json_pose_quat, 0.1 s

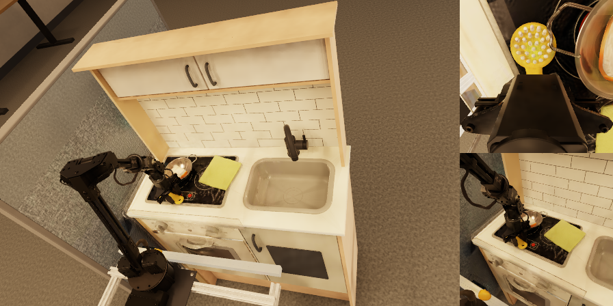R 253 74 18, 1 0 -100, 94 -35 1, 26. Camera -202 -499 766, 59 41 -70, 26 -91 -31
{"arm": {"position": [0.253, 0.074, 0.018], "rotation": [0.003, 0.823, 0.569, 0.002], "gripper": 0.026}}

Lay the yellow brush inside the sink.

{"arm": {"position": [0.253, 0.072, 0.055], "rotation": [0.003, 0.831, 0.557, -0.001], "gripper": 0.000}}
